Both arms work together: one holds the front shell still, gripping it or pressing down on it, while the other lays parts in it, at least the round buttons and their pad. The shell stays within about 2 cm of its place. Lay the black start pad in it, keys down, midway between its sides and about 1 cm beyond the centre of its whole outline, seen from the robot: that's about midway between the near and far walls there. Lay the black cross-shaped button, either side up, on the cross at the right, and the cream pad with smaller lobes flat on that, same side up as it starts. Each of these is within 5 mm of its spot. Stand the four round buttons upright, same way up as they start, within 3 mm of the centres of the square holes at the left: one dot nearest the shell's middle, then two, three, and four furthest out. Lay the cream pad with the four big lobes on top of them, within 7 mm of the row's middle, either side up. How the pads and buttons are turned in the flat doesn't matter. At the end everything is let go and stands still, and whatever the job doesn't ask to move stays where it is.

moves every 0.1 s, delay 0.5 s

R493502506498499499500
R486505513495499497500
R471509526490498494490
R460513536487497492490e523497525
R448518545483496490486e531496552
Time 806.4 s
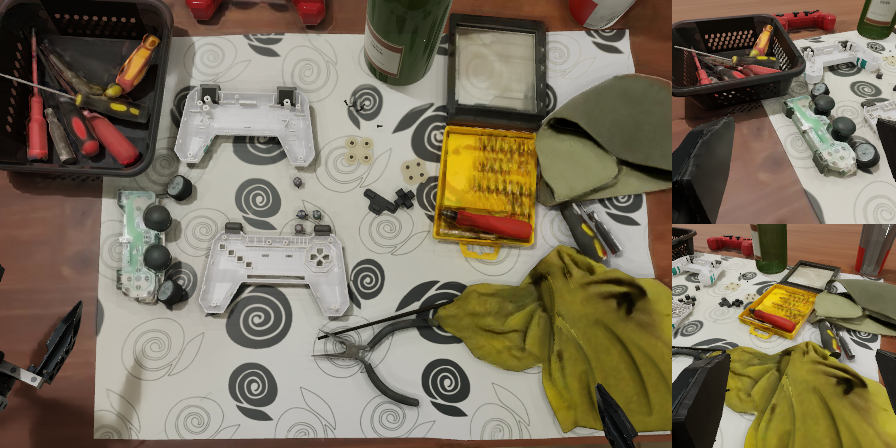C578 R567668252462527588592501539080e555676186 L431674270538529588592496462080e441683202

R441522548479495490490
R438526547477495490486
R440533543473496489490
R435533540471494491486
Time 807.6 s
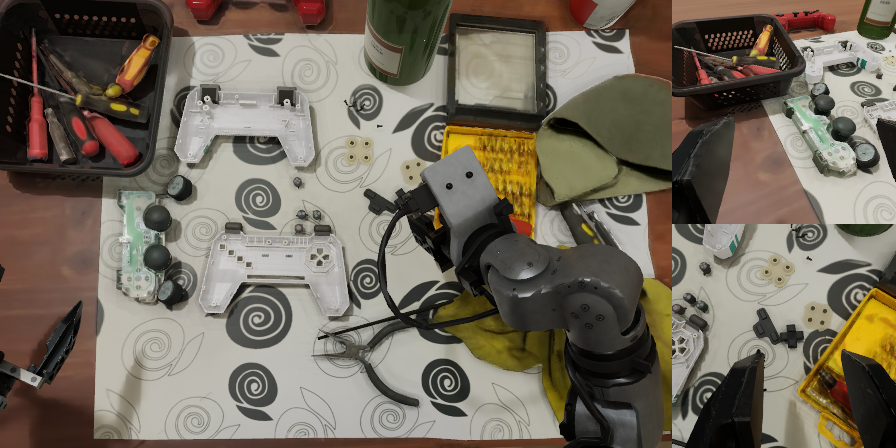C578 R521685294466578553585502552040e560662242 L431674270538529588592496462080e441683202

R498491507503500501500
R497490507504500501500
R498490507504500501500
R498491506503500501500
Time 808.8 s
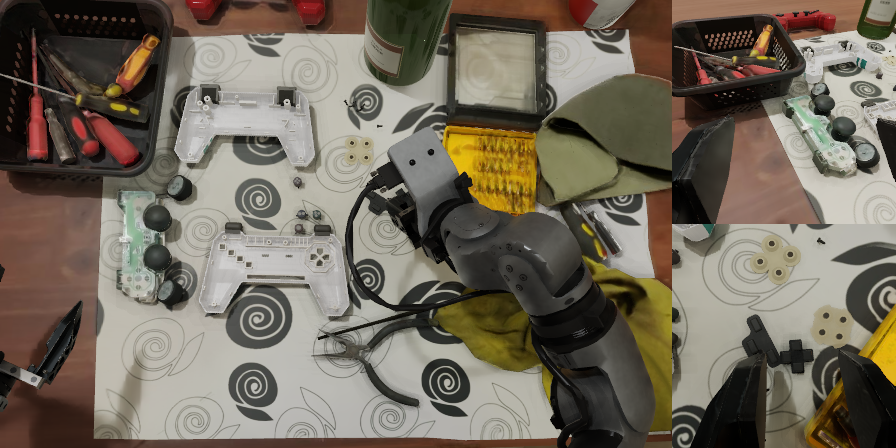C578 R518695299471583548586500551038e557659246 L431674270538529588592496462080e441683202

R499521500500495499500
R499520499500495499500
R500513499
R501508499
R501505499
R502504499
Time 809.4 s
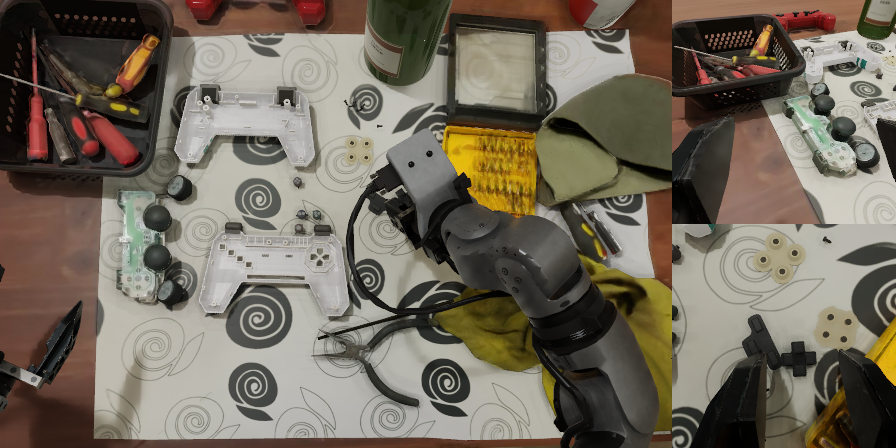C578 R518697299469582548585501553038e557659246 L431674270538529588592496462080e441683202

R502503499
R502503499
R501503499
hold
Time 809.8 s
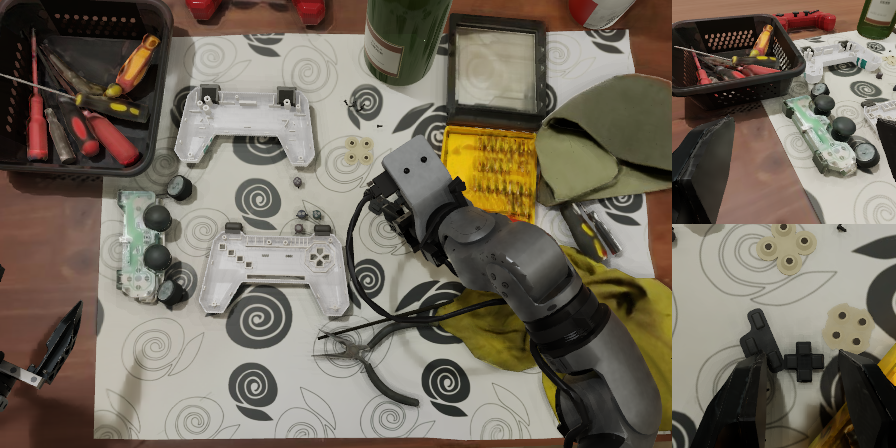C578 R517701299467582547582500557038e558660245 L431674270538529588592496462080e441683202

hold
hold
hold
R500500500500500500479
R500500500500500500479
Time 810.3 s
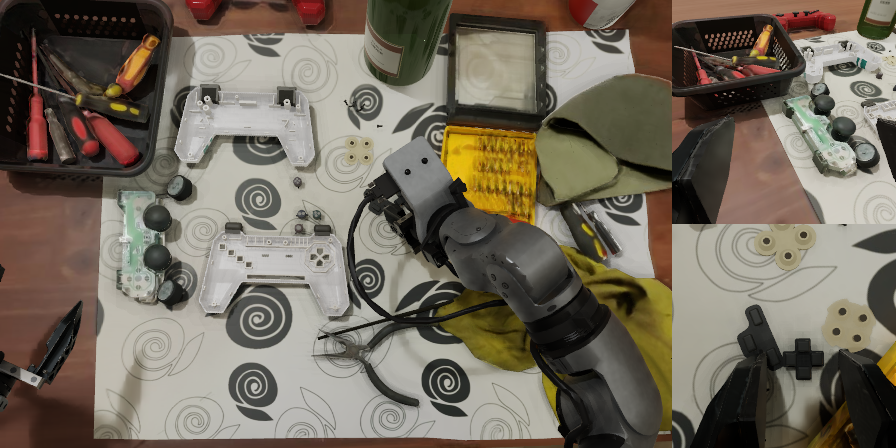C578 R518702298468582546582500557038e558660245 L431674270538529588592496462080e441683202

R500500500500500500489
hold
hold
hold
R500490500500500500506
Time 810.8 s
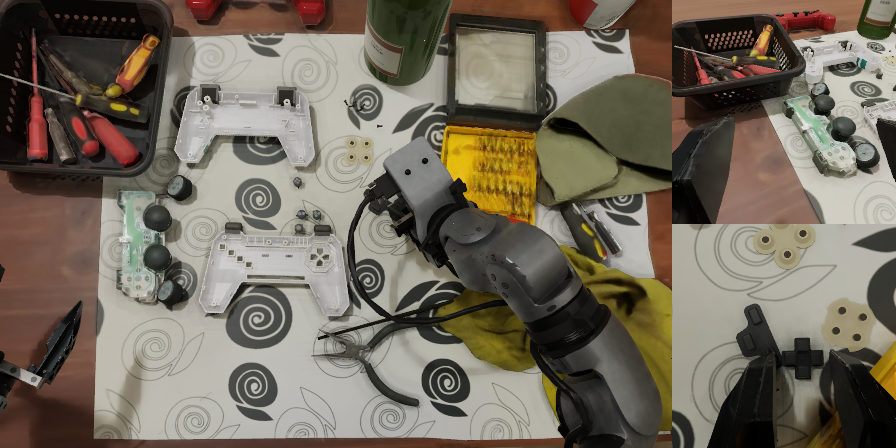C578 R518702298468582546582500557028e558660245 L431674270538529588592496462080e441683202

R499479500
R488474492499487501500
R477475485498475502500
R471485477497466501500
R468493475496463501500
R468496474497461501500
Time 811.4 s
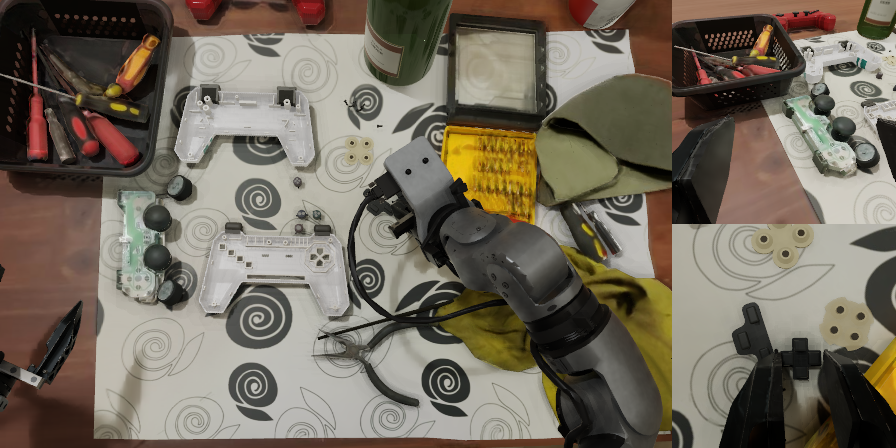C578 R518702298468583546582500557022e558660245 L431674270538529588592496462080e441683202

R469497475497460501500
R472499477497462501500
R473500479497464500500
R482509485498476500500
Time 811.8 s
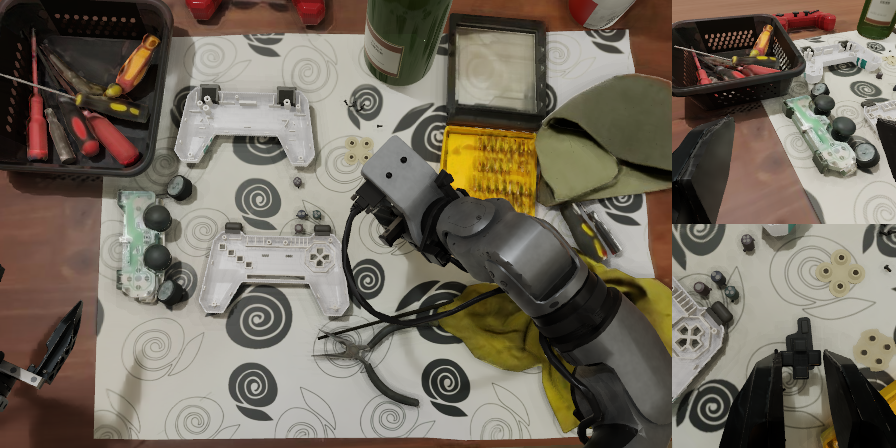C578 R510693294454583533562503578022e559652248 L431674270538529588592496462080e441683202

R492519494500488500500
R498515500501496500500
R499506501
R500499502
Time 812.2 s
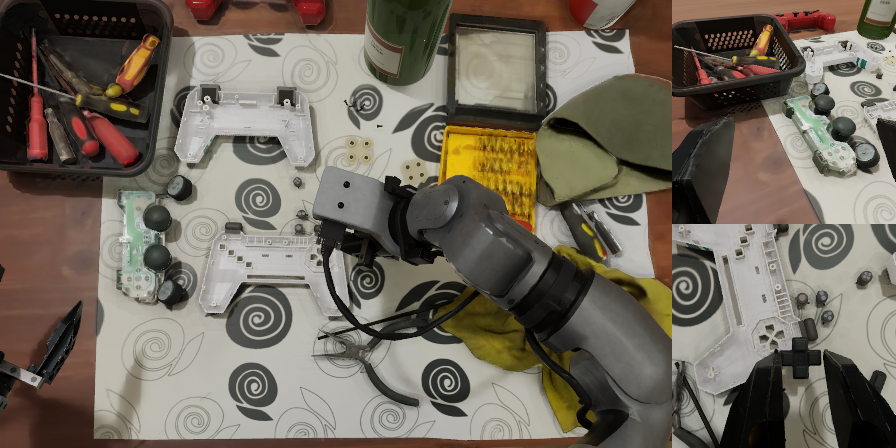C578 R499691285443582504519508598022e555646252 L431674270538529588592496462080e441683202

R499498501
R499498501
R499498501
R499498502
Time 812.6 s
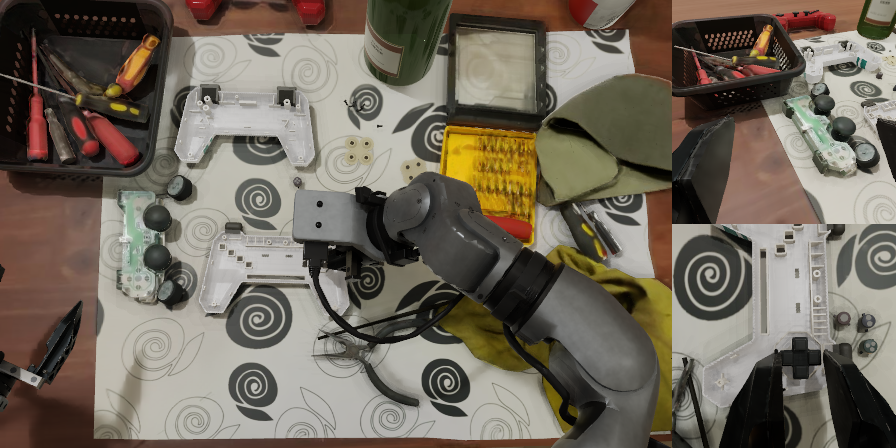C578 R495696282443582494503510599022e552648253 L431674270538529588592496462080e441683202

R499498501
R499498501
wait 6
R500506499
R499512498
R500515498
R501514498
R502510499
R501506499
R501505499
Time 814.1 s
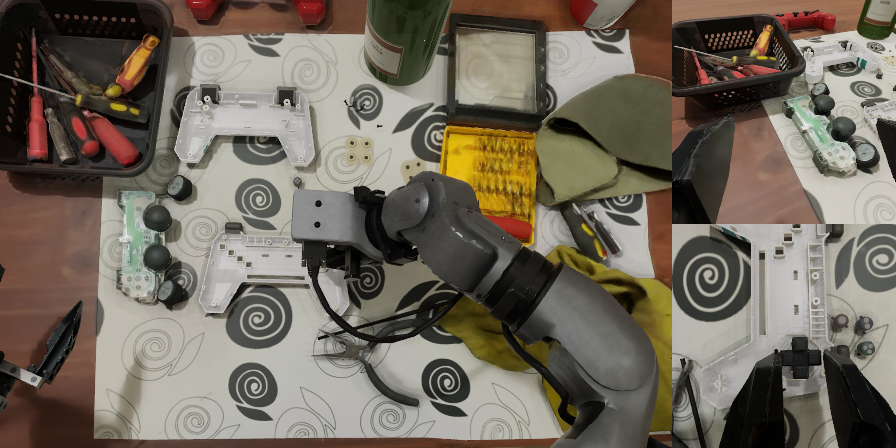C578 R495696282443582494502509600022e552648253 L431674270538529588592496462080e441683202

R501504499
R502504499
R502504499
R501503499
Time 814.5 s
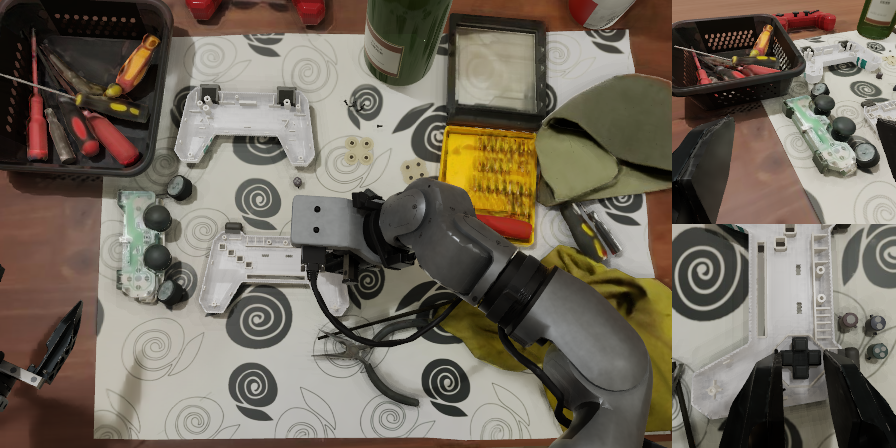C578 R494699282442582494502509600022e551650253 L431674270538529588592496462080e441683202

R501502499
hold
hold
hold
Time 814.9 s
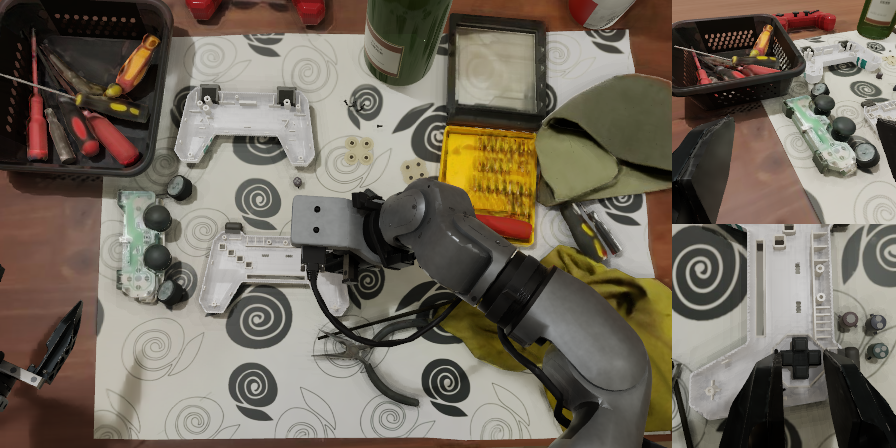C578 R494700282443582494502509600022e551650253 L431674270538529588592496462080e441683202

hold
R500499500500500501514
R500500500500500500509
hold
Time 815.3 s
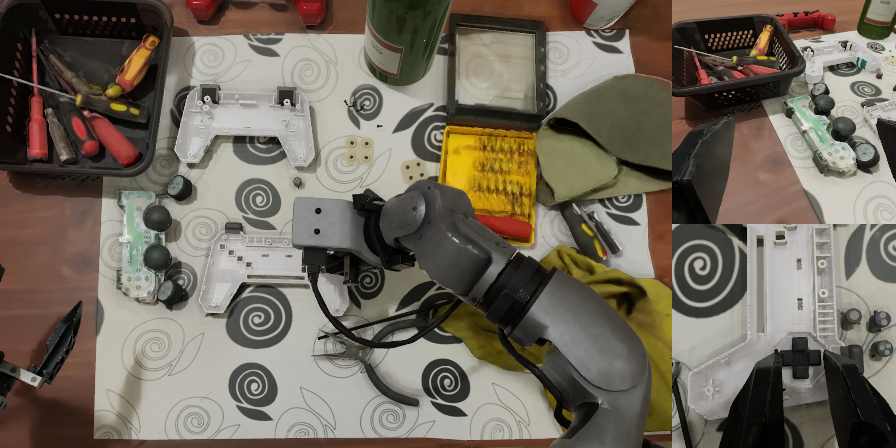C578 R495700281443582494502509600022e551650253 L431674270538529588592496462080e441683202

hold
hold
hold
R500492500
R500485501
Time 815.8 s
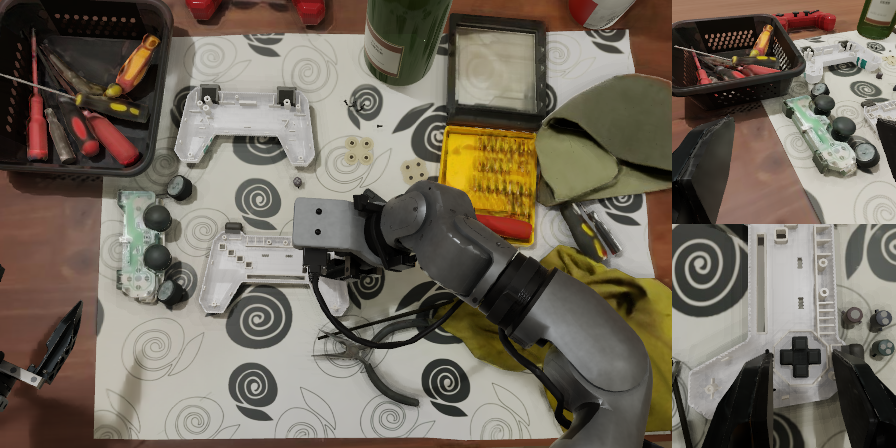C578 R495700281443582494502509600031e551650253 L431674270538529588592496462080e441683202

R513482514500507497500
R526481527500513494500
R541485541500521490504
R550489548500525488500
R553495550500525487505
R555499550501525486500
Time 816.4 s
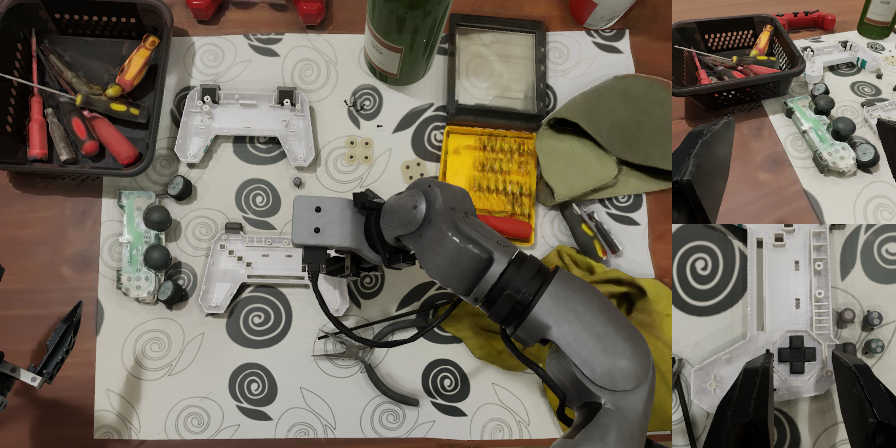C578 R495699282444583495502508600031e552649253 L431674270538529588592496462080e441683202

R538510533501517490500
R526519518501510494500
R514516507500504497500
R508508504
